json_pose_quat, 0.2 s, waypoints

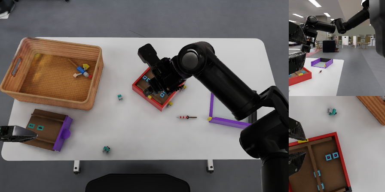R 498 -44 95, 23 17 -96, 59 -81 0, 25. L 267 297 289, 7 -99 -14, -3 14 -99, 18. Camera 146 -6 872, 39 -1 -92, 2 -100 2
{"right": {"position": [0.498, -0.044, 0.095], "rotation": [0.045, -0.940, -0.309, -0.138], "gripper": 0.025}, "left": {"position": [0.267, 0.297, 0.289], "rotation": [0.018, -0.036, 0.754, -0.655], "gripper": 0.018}}

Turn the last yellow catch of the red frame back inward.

{"right": {"position": [0.497, -0.044, 0.098], "rotation": [0.042, -0.927, -0.347, -0.134], "gripper": 0.026}, "left": {"rotation": [0.017, -0.035, 0.754, -0.655], "gripper": 0.019}}
